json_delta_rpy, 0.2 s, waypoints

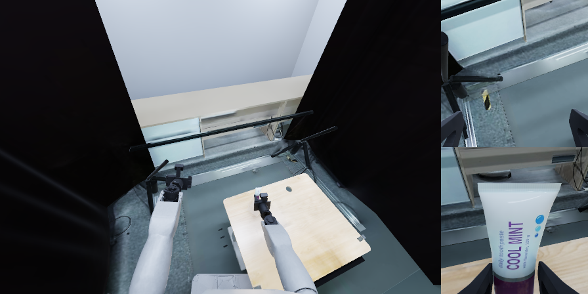R 570 -206 155, 93 8 -37, 8 -100 0, 38. L 594 280 352, 80 6 -60, -2 -99 -13, 89. Base. Camera 156 58 1082, 68 -1 -73, 0 -100 1

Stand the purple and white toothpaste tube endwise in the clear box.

{"right": {"position": {"x": 0.0, "y": -1.1, "z": -7.8}, "rotation": {"roll": 0.0, "pitch": -0.1, "yaw": -0.2}, "grip": 0.36}}
